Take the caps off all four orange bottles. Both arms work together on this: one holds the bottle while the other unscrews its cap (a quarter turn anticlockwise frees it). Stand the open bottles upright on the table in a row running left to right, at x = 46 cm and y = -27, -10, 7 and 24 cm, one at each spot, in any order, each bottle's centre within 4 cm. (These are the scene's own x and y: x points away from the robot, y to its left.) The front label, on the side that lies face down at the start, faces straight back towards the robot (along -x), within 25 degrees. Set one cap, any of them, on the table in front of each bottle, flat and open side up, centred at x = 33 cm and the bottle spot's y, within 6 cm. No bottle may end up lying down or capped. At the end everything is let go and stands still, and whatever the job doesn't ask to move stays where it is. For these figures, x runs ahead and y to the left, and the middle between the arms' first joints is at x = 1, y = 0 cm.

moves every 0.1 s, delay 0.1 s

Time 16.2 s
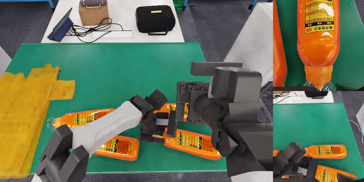C553 R538603306501564577600499499072 L521670317547588495475508403072

hold
L498501500
L498501500
L497501500
L498501500
L498501500
L498501500
L498501500500500500460
L498501499499500500460
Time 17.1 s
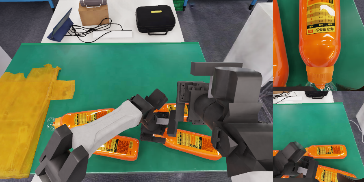C553 R538603306501564577600499499072 L522669318548588495475508404068

L498501499499500501460
L498501498499500501460
L499501498499500500460
R496498498502496499500 L498494499
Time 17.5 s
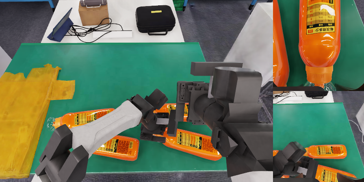C553 R538603306501564577600499499072 L522669318548588495475508404063

R492496495503491499500 L499486498
R482491489508481498500 L495470496497497500490
R473489484511472497500 L492454493494495499490
R465491480514464495500 L483443488487487497490
R460492481515459494500 L475434484482479495490
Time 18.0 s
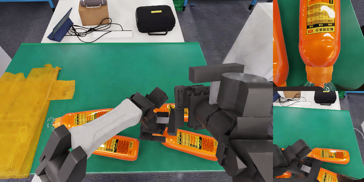C553 R534599302490557582599497515072 L520666317546588493477504403063

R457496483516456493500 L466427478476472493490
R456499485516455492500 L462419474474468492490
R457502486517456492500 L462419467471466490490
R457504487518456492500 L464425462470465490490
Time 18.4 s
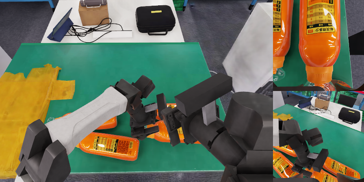C553 R525596297460545580585486550072 L509653314552585487503483402056

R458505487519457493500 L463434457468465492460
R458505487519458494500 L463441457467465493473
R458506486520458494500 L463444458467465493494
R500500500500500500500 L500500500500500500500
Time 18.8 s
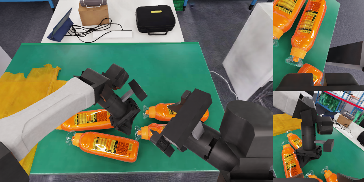C553 R515597294434535566559470575072 L495637305563576483534454418000

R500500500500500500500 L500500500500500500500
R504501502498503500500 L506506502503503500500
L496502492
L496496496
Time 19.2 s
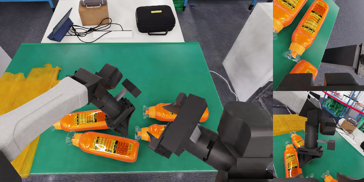C553 R514597294431534564555468577072 L494637304564574482537449422000

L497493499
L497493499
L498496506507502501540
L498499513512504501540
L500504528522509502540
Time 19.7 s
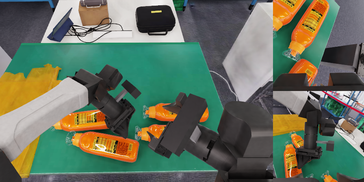C553 R514597294431534564555467577072 L493637304564575482537449422019

R499501499 L502509542532513503540
R499502499 L504513556539517504527
R499503499 L507515566544519505514
R499503499 L512518572546521506500
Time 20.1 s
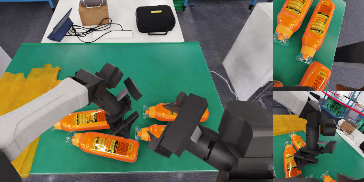C553 R514596294431534564554467577072 L493640312561579493529470409074

R500503499 L515522576546522507500
L521531573541520507500
L526536569537518506500
L528533553527512504500
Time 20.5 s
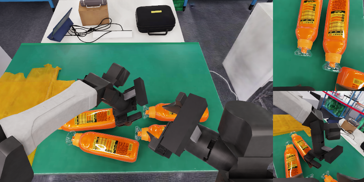C553 R514596294431534563554467577072 L497647329557581511511506401074

L528528538519508502500
L521512526513504501500
L515500520510503500500
L509494516509502500500
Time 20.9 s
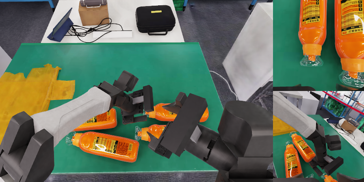C553 R514596294430534563554467577072 L502658336556581517503518402074

L507495514508501500500
L505498510506501500500
L505499509505501501500
L504500507504501501500
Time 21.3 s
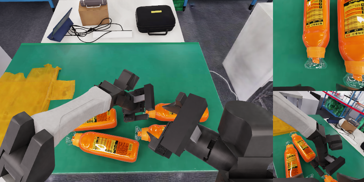C553 R514596294430534563554467577072 L504656338557580520502522403074

L504500505
L502502501
L501503500
L500502500
